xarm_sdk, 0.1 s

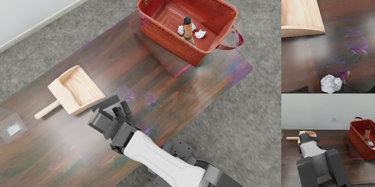R 16 265 35, 23 43 -87, 87 -49 -1, 74. Camera 13 162 757, 21 13 -97, 55 -84 0
arm.set_servo_cartesian([16.0, 265.2, 35.4, -179.5, -29.3, 60.7])
arm.set_gripper_position(848)

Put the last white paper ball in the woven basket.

arm.set_servo_cartesian([19.0, 269.6, 21.8, -179.6, -28.2, 61.6])
arm.set_gripper_position(850)
